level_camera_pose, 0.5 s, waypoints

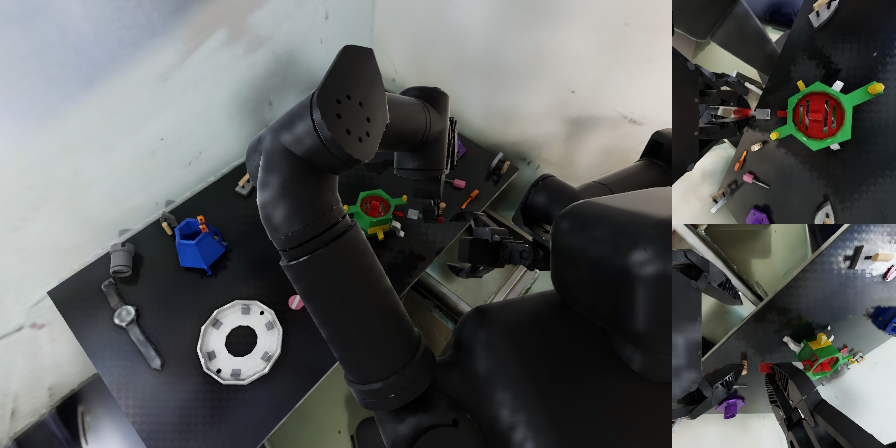R 267 740 444, -45 72 53, 6 -57 82, 94. L 217 665 468, 25 96 -8, 29 0 96, 13. Camera 767, 1 83 56, 100 -1 0
R567685361455572553506443582094 L554666367525596492529500596013

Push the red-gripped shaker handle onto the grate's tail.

L555669366525596492530500595000
